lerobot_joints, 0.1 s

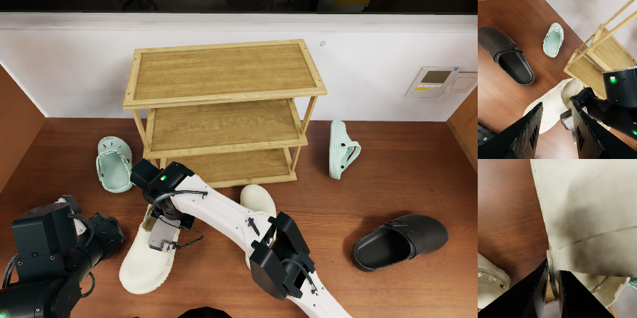R joints 56 140 134 -74 1 -110, 287 182 96, 11 14 -98, 23 96 16, 14. L joints 12 40 57 -63 0 -33, 197 288 256, 69 14 -71, 55 -74 38, 41. Camera -11 9 786, 59 1 -80, 2 -100 0
{"right_j1.pos": 56.1, "right_j2.pos": 139.6, "right_j3.pos": 134.0, "right_j4.pos": -74.2, "right_j5.pos": 0.6, "right_j6.pos": -110.1, "right_grip.pos": 15, "left_j1.pos": 11.7, "left_j2.pos": 40.0, "left_j3.pos": 57.5, "left_j4.pos": -63.3, "left_j5.pos": -0.3, "left_j6.pos": -33.4, "left_grip.pos": 45}

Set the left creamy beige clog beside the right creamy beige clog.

{"right_j1.pos": 56.0, "right_j2.pos": 141.5, "right_j3.pos": 137.3, "right_j4.pos": -75.7, "right_j5.pos": 0.1, "right_j6.pos": -109.7, "right_grip.pos": 0, "left_j1.pos": 11.7, "left_j2.pos": 40.0, "left_j3.pos": 57.5, "left_j4.pos": -63.3, "left_j5.pos": -0.3, "left_j6.pos": -33.4, "left_grip.pos": 45}
